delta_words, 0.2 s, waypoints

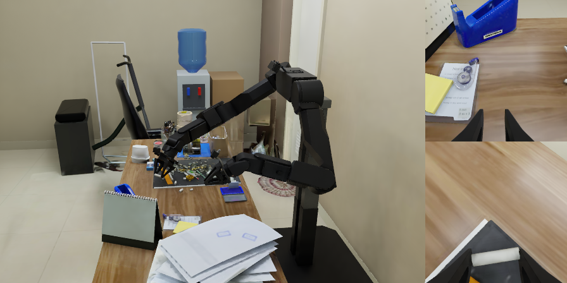R -253 768 1653, -43 76 -48, -76 -2 65, 44. L -23 689 1410, -86 50 -5, -6 -1 100, 20. Camera 824, 0 34 94, 100 0 0

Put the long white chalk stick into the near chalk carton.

R left 9 up 8 away 8 tipnear 1 cw 1 tipleft 1 close 11 L right 0 tipaway 0 open 1
